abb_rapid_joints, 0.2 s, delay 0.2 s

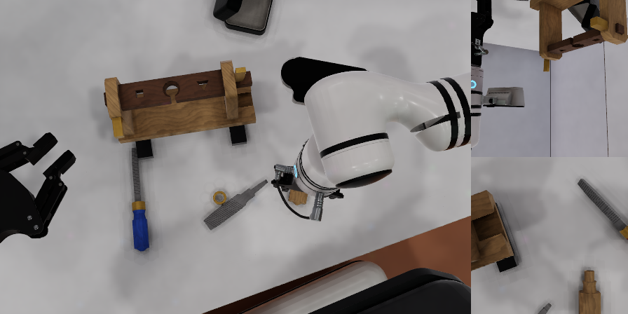R joints 53 104 -137 -98 52 91 115, 235 -83 77, 1 1 -100, -58 -81 -2, 39. L joints 2 -78 96 88 36 65 -266, 330 150 349, 40 -91 -11, 91 41 -1, 18. Camera 163 46 923, 17 -7 -98, -41 -91 0
T_ROB_R: MoveAbsJ [53.0,103.9,-137.5,-98.3,52.2,91.3,115.3], vmax, fine, tool0;
T_ROB_R: g_MoveTo 38.6;
T_ROB_L: MoveAbsJ [1.7,-78.3,95.5,88.5,36.2,64.9,-265.8], vmax, fine, tool0;
T_ROB_L: g_MoveTo 18.1;

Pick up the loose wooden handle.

T_ROB_R: MoveAbsJ [50.3,105.0,-139.8,-92.3,50.0,85.6,110.6], vmax, fine, tool0;
T_ROB_R: g_MoveTo 38.4;
T_ROB_L: g_MoveTo 18.5;
